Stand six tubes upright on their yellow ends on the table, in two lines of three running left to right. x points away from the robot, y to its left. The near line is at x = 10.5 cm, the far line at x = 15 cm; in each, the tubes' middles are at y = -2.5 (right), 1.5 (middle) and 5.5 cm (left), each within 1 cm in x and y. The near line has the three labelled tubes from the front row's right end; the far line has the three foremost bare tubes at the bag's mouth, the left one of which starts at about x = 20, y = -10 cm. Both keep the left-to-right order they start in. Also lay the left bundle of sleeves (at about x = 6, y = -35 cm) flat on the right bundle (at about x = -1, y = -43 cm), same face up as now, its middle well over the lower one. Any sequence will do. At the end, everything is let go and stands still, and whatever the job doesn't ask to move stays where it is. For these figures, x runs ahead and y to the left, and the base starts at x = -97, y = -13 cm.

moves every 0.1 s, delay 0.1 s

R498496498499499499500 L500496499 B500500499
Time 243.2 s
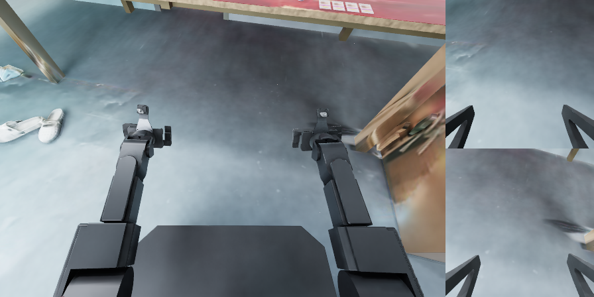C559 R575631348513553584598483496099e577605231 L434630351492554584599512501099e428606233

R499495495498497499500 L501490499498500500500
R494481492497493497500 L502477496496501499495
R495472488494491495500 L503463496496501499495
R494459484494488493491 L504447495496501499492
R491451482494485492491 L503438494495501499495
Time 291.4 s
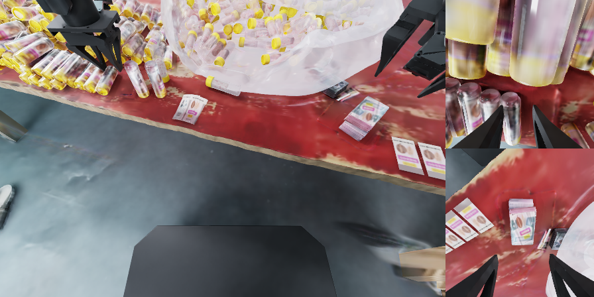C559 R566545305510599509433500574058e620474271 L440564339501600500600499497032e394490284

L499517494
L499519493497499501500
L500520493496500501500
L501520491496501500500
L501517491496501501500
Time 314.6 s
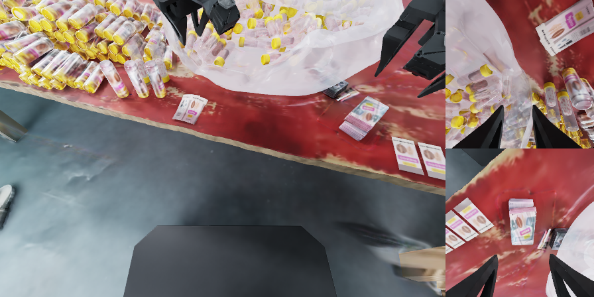C559 R566545305510599509433500574058e620474271 L486546335493596527420511441032e425480300

L505519508503503507500
L503517511504503508500
L506519507503503507500
L504514506502502505500
L501512505501501504500
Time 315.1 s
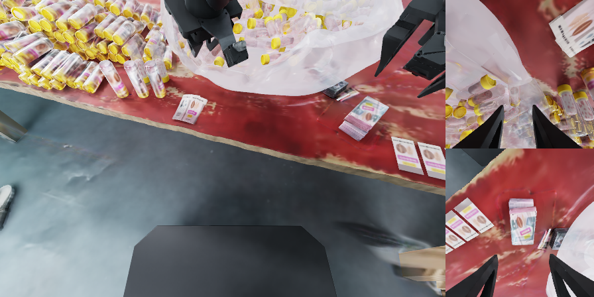C559 R566545305510599509433500574058e620474271 L489553339484593534415504447032e434483305

L500511507502500504500e510500502
L501513505501501503500e511500503
L500510505502501504500
L499506504502500503500
L499507504
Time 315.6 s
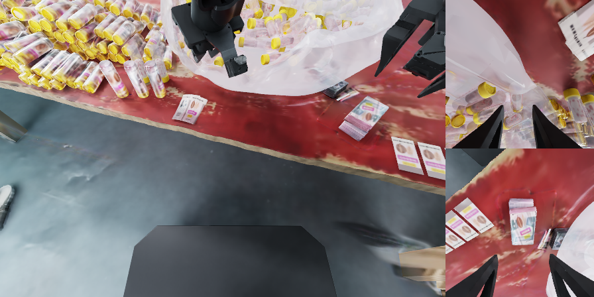C559 R566545305510599509433500574058e620474271 L490557340480591536414501449032e437483306

L499508505501501502500
L499507504
L500507502e504500501
L501504502e504498500
L499501502
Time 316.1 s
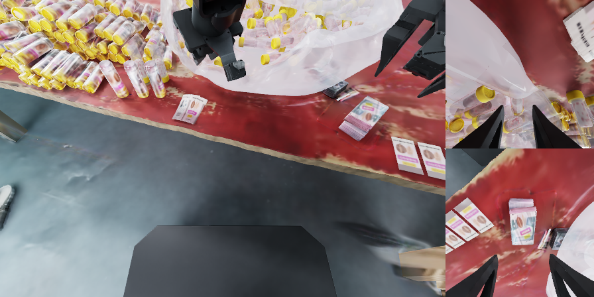C559 R566545305510599509433500574058e620474271 L489559341479591537414500450032e438484307

L500499502
L500499502
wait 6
L498505503
L496510505
L495516505
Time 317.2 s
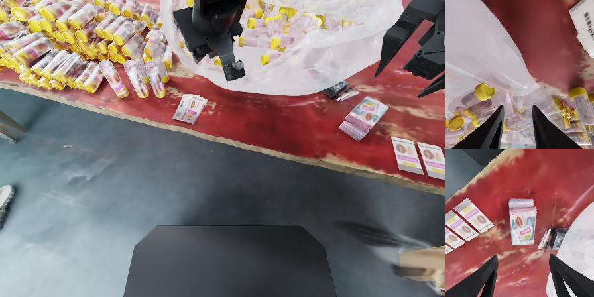C559 R566545305510599509433500574058e620474271 L489559343477589539413500450032e439484307

L495522504
L495519503e498509503
L495514502e499503501
L493507502
L496506502
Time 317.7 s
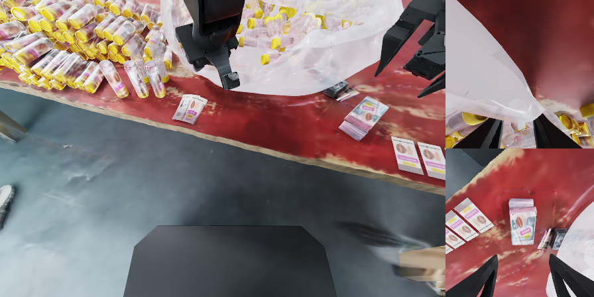C559 R566545305510599509433500574058e620474271 L488566345478590538413500451032e439489308

L496507501
L496508500e500499499
L497509499e502497499
L495505498
L500500500500500500500
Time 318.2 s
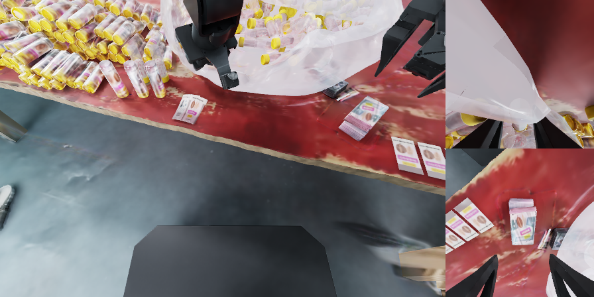C559 R566545305510599509433500574058e620474271 L488567347478589539413501450032e439489308

L500500500
hold
L500502499
L500502499499500500468
L500503499499500500468
L502500496500500500482
L504496493500500500482e507486496
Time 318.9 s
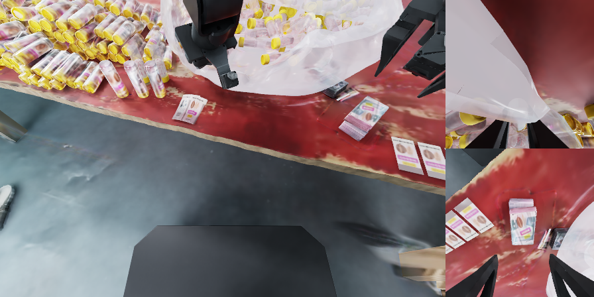C559 R566545305510599509433500574058e620474271 L487567347478589540414501450019e440488308

L510498481499501500482e513481495
L515497472
L516496468498502500490
L513492469497501499490
L504479479496498494490
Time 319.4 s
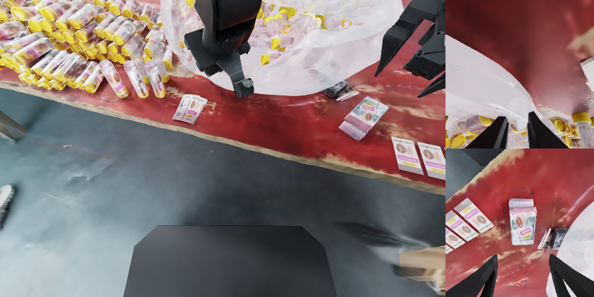C559 R566545305510599509433500574058e620474271 L494565338479590538415503448019e443481306

L499472483493496490490
L493469488492492486490
L486468493492490485490e457492485
L486469493492490484490e457495484
L489469493492490484490
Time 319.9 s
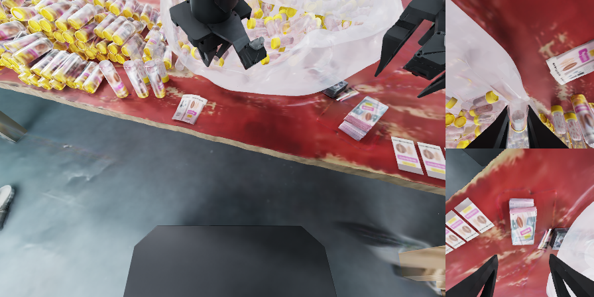C559 R566545305510599509433500574058e620474271 L494552330495597524422511438019e434473300

L488467493492490485490
L489466495493490484490
L487468496492490484490
L486468497492489484490
L484471499493489484490
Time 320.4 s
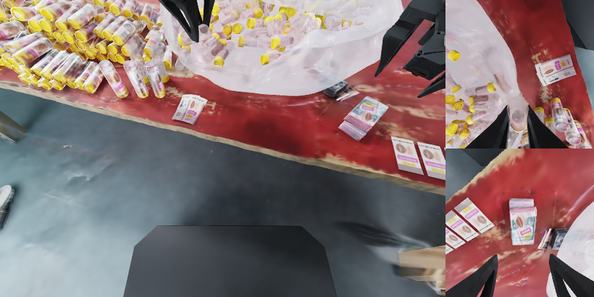C559 R566545305510599509433500574058e620474271 L491537325518598508437518425019e419471292

L480475501493489485490
L475481502491489484490
L470485505492489484490
L468489506491489484490
L467492506491489484490
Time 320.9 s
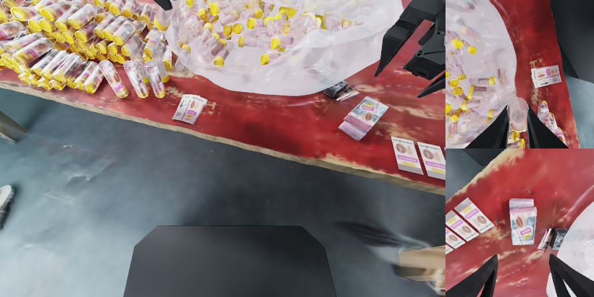C559 R566545305510599509433500574058e620474271 L481527325543590500455521413019e404473284

L468495506490489484490e467526484
L466495506490489483490
L463499511491488483490
L461500512490488484490
L461501515490489484490
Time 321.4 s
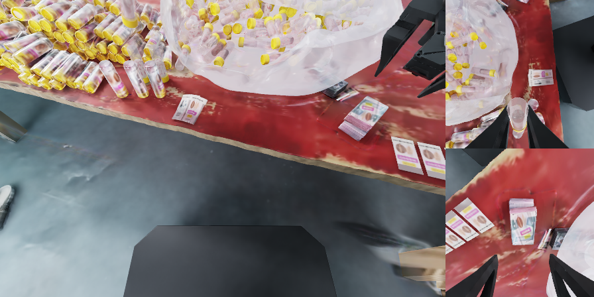C559 R566545305510599509433500574058e620474271 L467524328566575494475515405019e391483277

L460503517491488484490
L472505512494491490490
L471506510494491490490
L470505510492492486490
L472509510494492491490
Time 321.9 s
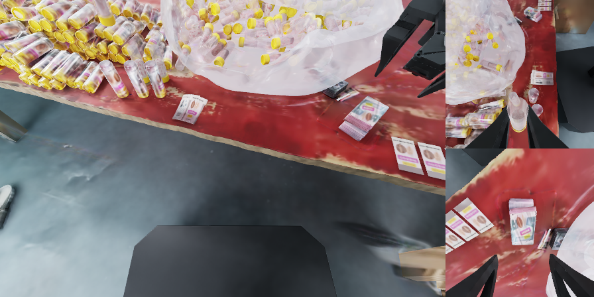C559 R566545305510599509433500574058e620474271 L454524333581558494488507401019e385491274

L481522508496492495490
L493530502497495494490
L494535499495497494490
L493535496496498496490
L495529498499498497490
